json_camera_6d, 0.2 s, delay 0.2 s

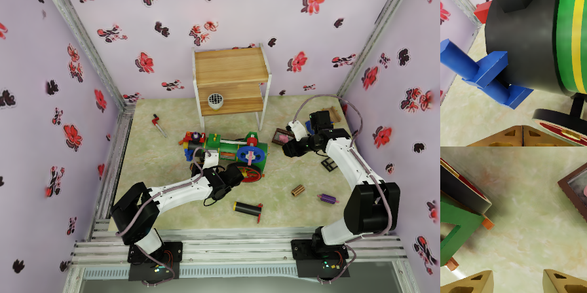R 274 6 943, -41 13 90, 81 -39 43, 31. L -90 71 910, -46 -43 78, 85 4 53, 0. Camera 961, -2 -53 -85
{"right": {"position": [0.274, 0.006, 0.943], "rotation": [-0.410, -0.911, -0.054, 0.814, -0.391, 0.430], "gripper": 0.031}, "left": {"position": [-0.090, 0.071, 0.910], "rotation": [0.262, -0.900, -0.348, 0.850, 0.044, 0.526], "gripper": 0.000}}

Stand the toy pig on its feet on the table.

{"right": {"position": [0.292, -0.016, 0.975], "rotation": [-0.600, -0.797, 0.063, 0.740, -0.523, 0.424], "gripper": 0.030}, "left": {"position": [-0.090, 0.071, 0.910], "rotation": [0.262, -0.900, -0.348, 0.850, 0.044, 0.525], "gripper": 0.000}}
